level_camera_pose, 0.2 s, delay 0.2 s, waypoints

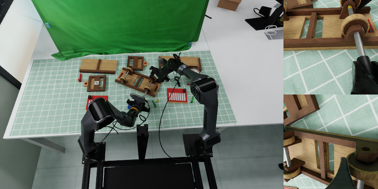R 86 892 612, -45 88 18, 80 48 -35, 48. L 9 907 458, 33 50 80, 91 4 -41, 16. Camera 951, 1 88 48, 100 -1 0
R521723403455588518580548465048 L502727364533550580591504459016

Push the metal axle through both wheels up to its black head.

R521725403454587519579550465045 L502727364533550580591504459000
